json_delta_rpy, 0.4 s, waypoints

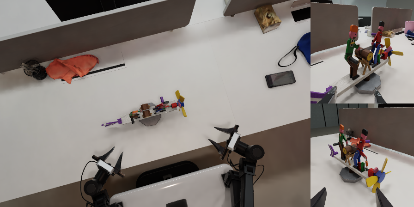R 248 -244 230, 68 74 -3, 74 -68 0, 59. L 285 204 209, 69 -72 -3, -72 -69 1, 43. Camera 277 27 1353, 16 -4 -99, -26 -97 0

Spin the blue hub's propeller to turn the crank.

{"done": true}
